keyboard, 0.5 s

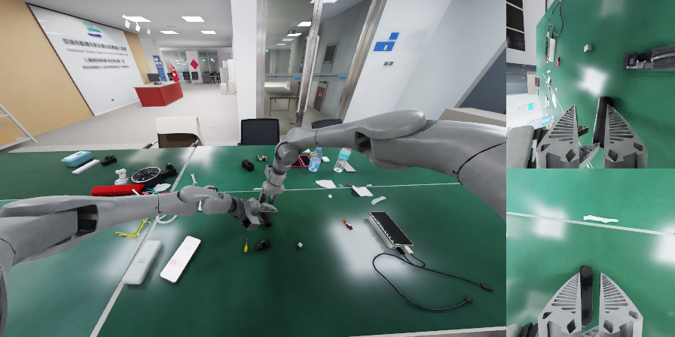R 63 608 518, -20 98 6, 95 18 24, 44. L 81 604 439, 70 66 28, -60 75 -28, 70. Base. Camera 647, 0 58 81, 100 1 0

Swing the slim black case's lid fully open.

R> d16 r7 w5
